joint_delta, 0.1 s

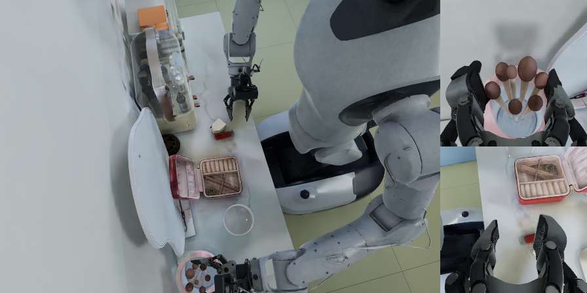R joints -49 -18 12 -129 -47 -12 13, 246 -48 153, 19 83 -52, 97 -22 1, 50. L joints 97 -65 -106 -101 61 -18 -10, 491 401 211, 98 -13 -17, -14 -99 -1, 76. Camera 401 309 961, -8 -32 -94, -97 24 0

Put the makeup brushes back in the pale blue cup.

R500500500500500500500501 L496495513530515495525459
